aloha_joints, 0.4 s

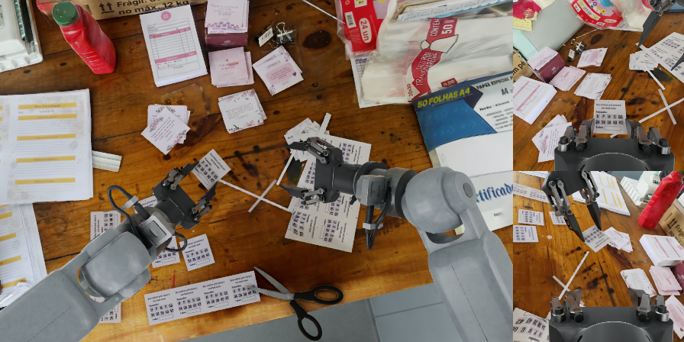R joints 107 -66 -152 112 -25 -10 -62, 426 -88 80, 45 63 -64, 89 -25 38, 71. L joints 25 -35 46 -111 -33 29 -5, 444 55 67, 55 -52 -66, -82 -50 -28, 48. Camera 168 20 1200, 23 -5 -97, -21 -98 0
[0.437, -0.618, 0.798, -1.929, -0.583, 0.498, -0.092, 0.54, 1.859, -1.146, -2.647, 1.962, -0.445, -0.174, -1.074, 0.79]

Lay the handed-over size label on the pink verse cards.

[0.217, -0.653, 0.926, -1.826, -0.315, 0.329, 0.315, 0.42, 1.907, -1.215, -2.675, 1.932, -0.522, -0.131, -1.125, 0.78]
